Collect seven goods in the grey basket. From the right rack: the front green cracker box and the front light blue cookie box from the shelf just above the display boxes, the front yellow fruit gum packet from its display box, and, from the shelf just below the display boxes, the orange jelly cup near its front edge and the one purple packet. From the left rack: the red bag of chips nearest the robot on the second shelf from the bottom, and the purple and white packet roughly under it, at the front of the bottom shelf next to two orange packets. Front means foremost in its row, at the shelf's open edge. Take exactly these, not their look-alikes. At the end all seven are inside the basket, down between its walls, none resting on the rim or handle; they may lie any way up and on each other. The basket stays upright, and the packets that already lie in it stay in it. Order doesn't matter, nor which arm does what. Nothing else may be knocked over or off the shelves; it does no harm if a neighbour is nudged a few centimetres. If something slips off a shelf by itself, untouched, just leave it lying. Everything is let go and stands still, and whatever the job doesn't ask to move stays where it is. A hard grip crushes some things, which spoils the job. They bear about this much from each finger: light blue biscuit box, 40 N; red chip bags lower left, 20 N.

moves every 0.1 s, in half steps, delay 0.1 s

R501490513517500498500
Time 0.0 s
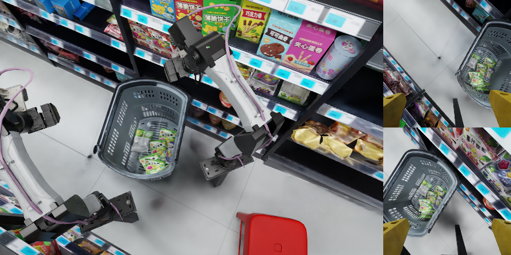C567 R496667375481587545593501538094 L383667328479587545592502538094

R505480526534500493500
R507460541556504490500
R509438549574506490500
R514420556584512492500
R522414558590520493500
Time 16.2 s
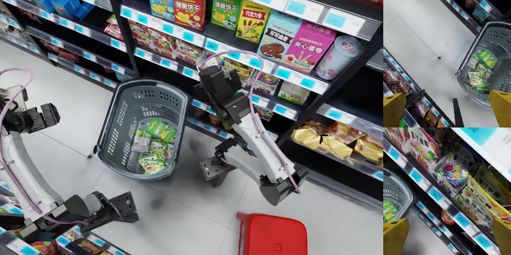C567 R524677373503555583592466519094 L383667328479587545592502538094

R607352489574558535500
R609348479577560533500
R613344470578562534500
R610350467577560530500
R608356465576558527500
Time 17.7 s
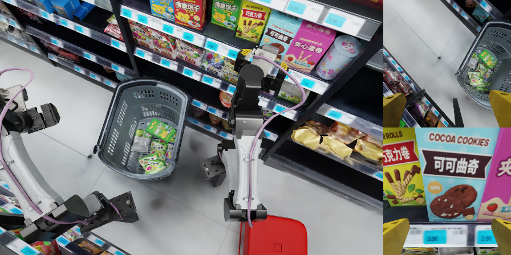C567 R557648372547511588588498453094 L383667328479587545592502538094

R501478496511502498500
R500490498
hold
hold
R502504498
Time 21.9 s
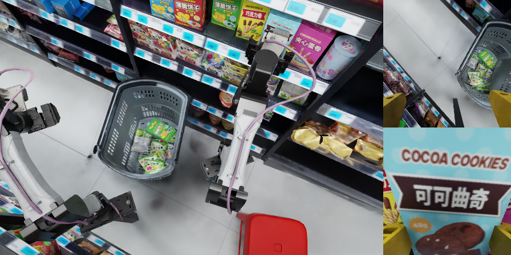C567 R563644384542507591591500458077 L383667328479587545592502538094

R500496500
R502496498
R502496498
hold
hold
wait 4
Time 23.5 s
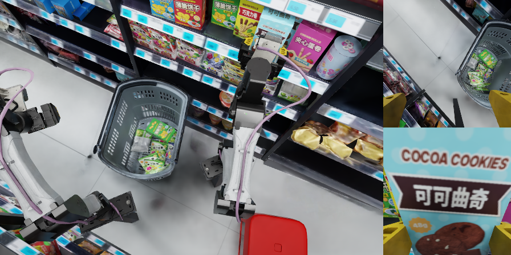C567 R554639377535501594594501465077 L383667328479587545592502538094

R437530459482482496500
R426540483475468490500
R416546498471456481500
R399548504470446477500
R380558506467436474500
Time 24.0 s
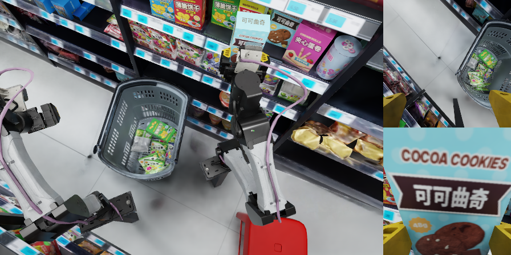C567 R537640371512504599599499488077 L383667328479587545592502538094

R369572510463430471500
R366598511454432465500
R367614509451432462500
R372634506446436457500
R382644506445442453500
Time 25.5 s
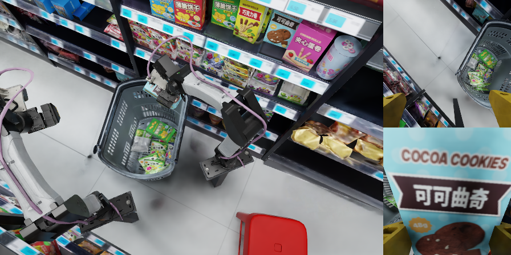C567 R476717381475591532546482587077 L383667328479587545592502538094

R423650507479454477500
R426656508481456477500
R439662505482460478500
R454668506483464476500
R469672503486468472500
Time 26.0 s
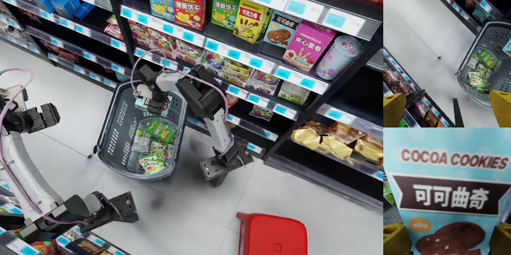C567 R461749386484597516522488597077 L383667328479587545592502538094

R479676503488470471500
R491678502492472470500
R500680502494474470500
R506682501496476470500
R508682500498478473500
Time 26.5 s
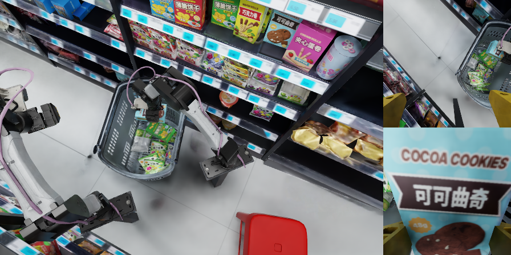C567 R453783392494599512507488599077 L383667328479587545592502538094

R514674493499480475500
R520668486499482479500
R528640477496486481500
R531618472493490484500
R534588469491492484500
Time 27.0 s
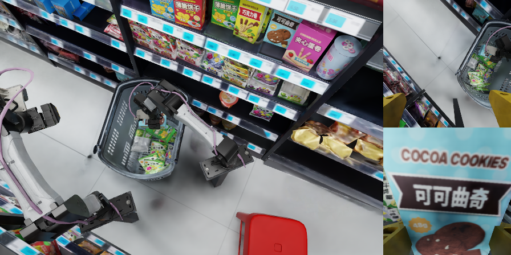C567 R451814395498599516499484599077 L383667328479587545592502538094

R532570468491494486500
R530550468489494485500
R533540464489494485500
R537532461487494483518
R540532458485494482518
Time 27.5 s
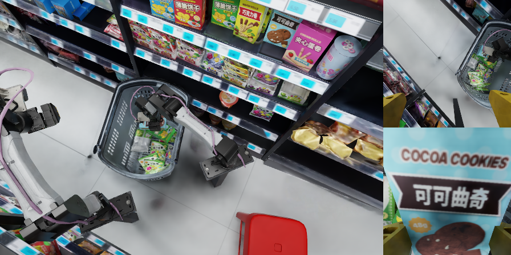C567 R449822397497598518499482598080 L383667328479587545592502538094

R543532456485494482512
R545534455486494480500
R550536452484494480500
R550536450484494480500
R547532453484496480500
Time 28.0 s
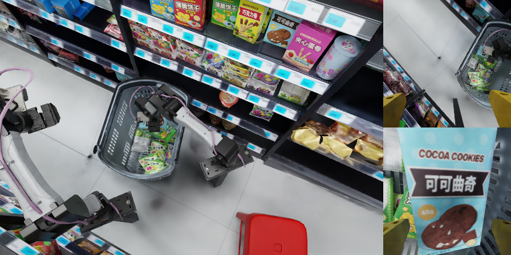C567 R449822397496598519498481598094 L383667328479587545592502538094

R537522461487496483500
R526510473490498488500
R516504483494500492500
R514504485493500494500
R511504488495500497500
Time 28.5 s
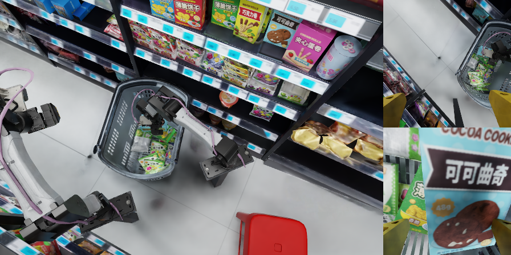C567 R453825393503599515495485599094 L383667328479587545592502538094

R508502492
R506502493
R503502495
R503502495
R501502496
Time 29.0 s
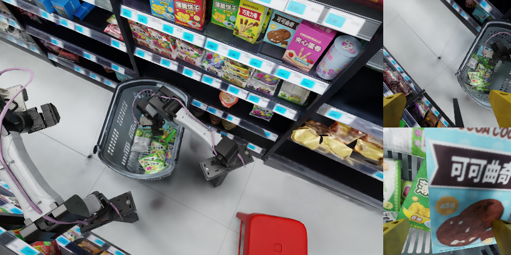C567 R454825393504599514495486599094 L383667328479587545592502538094

R501502496
hold
hold
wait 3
R498470500
R497442497
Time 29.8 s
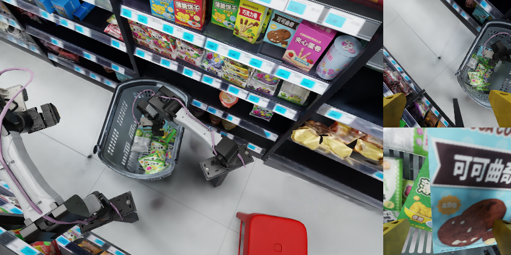C567 R455825392504599513495487599094 L383667328479587545592502538094

R504390491498506498500
R501346496501510496500
R502310509506518493493
R496292526513526495493
R508292526518532494485
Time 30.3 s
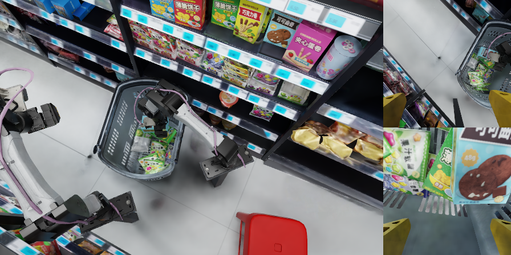C567 R462808384513599505497496600090 L383667328479587545592502538094

R531302515517534487489
R552312505518536484485
R559314503518536482490
R565312504522534482485
R566310507528532486489
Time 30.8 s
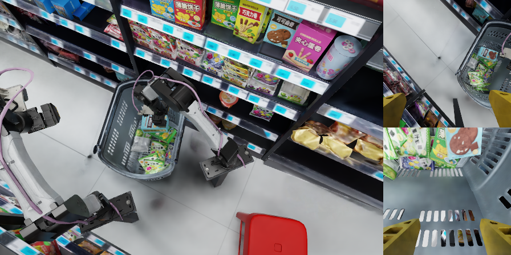C567 R469774381521598505514492599066 L383667328479587545592502538094

R577312505531526482484
R585316503533522481490
R596322501534516477485
R605326499536512475490
R607326497539510474484
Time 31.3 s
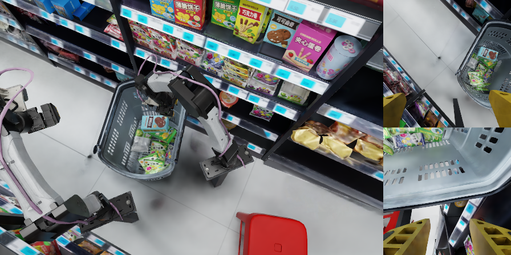C567 R482743378532594513524479595042 L383667328479587545592502538094

R609324500543508475489
R611324500546506477490
R613324499548504478495
R613324499553504481500
R613322499557504484500
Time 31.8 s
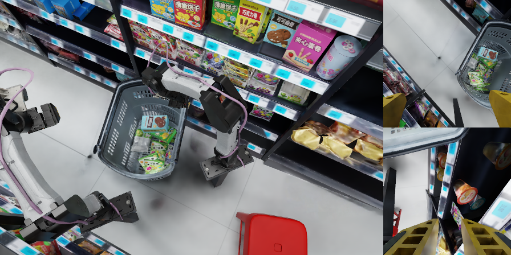C567 R500714374542586530523458588025 L383667328479587545592502538094

R615324499562506489500
R617324499566506490500
R621338509567512492500
R621350519567516492500
R600404539553514493500
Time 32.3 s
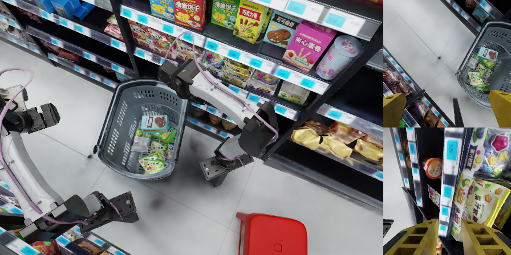C567 R520687371545572552524434571025 L383667328479587545592502538094

R575450551539508492500
R541476548528502494500
R514476540524498495500
R499460533527496500500
R501458525526500502500
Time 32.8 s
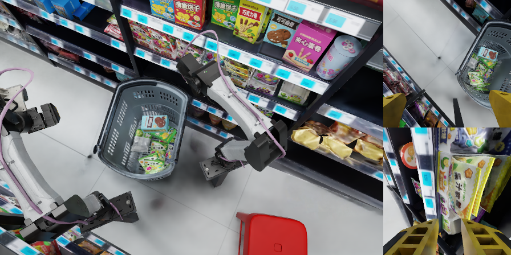C567 R532684375550566556523427565025 L383667328479587545592502538094

R506458520524502501500
R509460516524504501500
R507462514522504503500
R506470510518504502500
R503480507512502503500
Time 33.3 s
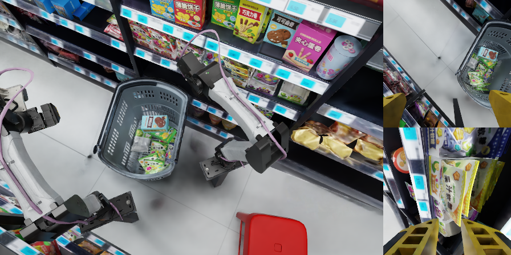C567 R532681377550562561523423559025 L383667328479587545592502538094

R501488506506502501500
R499492504
R500496502
hold
hold
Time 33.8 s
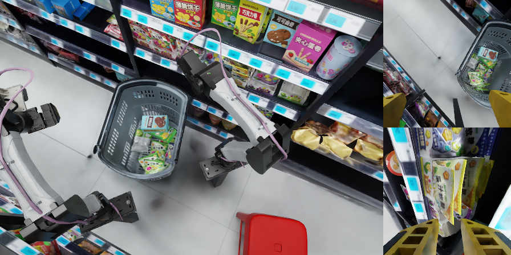C567 R532678378550559564523420556025 L383667328479587545592502538094

R500504498
R498504498
R498504500
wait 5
R500506516500494500500 L494524490491496496500
R502512537500490500500 L489550483481490494500
R510522545502490500500 L481596465462482487500
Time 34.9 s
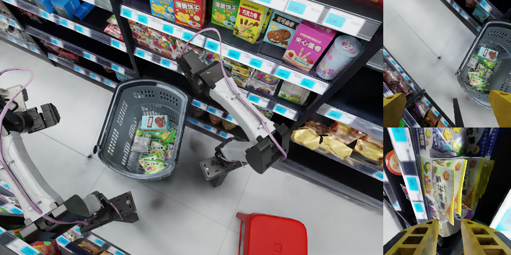C567 R532678379550559563523420556025 L383668328480587544592502538094

R515532544500490500500 L472630451448474484500
R511532533500492500500 L467652435438470482500
R508526528502492502500 L466658423434468485500
R505522526502492502500 L467652417435470490492
R507522524502492502500 L468648415434472493492
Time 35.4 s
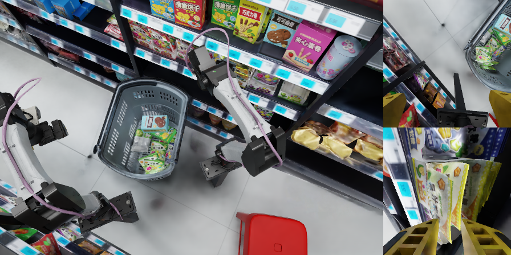C567 R537683385551559562523421557025 L380694319488599509587506548093

R507520522502494502500 L467644411435476496492
R510522521 L467644409437478498500
R506520510503500503491 L468642407440482503493
R504518499505504503491 L470640407443488508495
R500518490504502501486 L467638409448492513493
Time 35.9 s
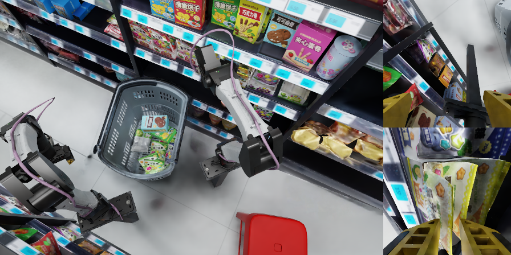C567 R540687388551560562524421557019 L376725302496595468582522553080

R502520484504504499488 L465638408451494518500
R502518480503502497490 L462638412456498523493
R502514480501502496492 L462638414461500528500
R500504484501500496494 L461630419468502532500
R497494487501500496495 L459622425475502538500
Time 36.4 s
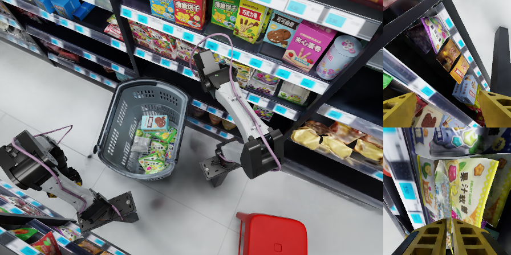C567 R539690385551561560524422558006 L374755285493580441580540545070

R490486492505498497500 L457612435481502541500
R484478497506496499500 L458604439487502542500
R487478501508496500497 L461594444490500543500
R495478503508498500498 L465586447492500543500
R499484504508500500498 L466578449493498541500
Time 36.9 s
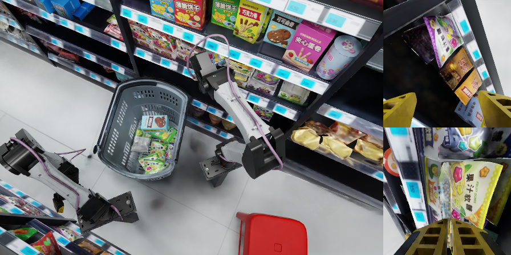C567 R537689383550562561522423560004 L371778272479572434570558541070

R499484504508500500498 L468574450495498542500
R499484504508500500498 L466566449496496538500
R499484504508500500498 L467560446496496534500
R499484504508500500498 L465550445496498526500
R499484504508500500498 L461542444494500517500
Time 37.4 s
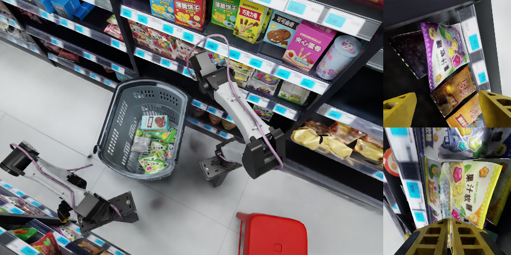C567 R537689383550562561522423560003 L366795263468567433556570544070

R501486504506502499498 L468522462493504511500
R501490504 L476506480492506508500
R501492504 L488494491493506505500
R502496502 L500494490492504500500
L509496486490502498500
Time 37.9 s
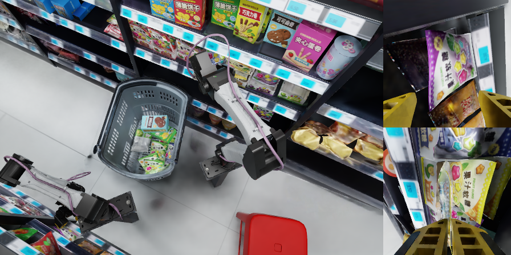C567 R537688383550560562522422558003 L361799259463565434550574545070

L514496485491500496500
L516498485491500496500
L515498489493498494500
L512498492495500495500
L510498494
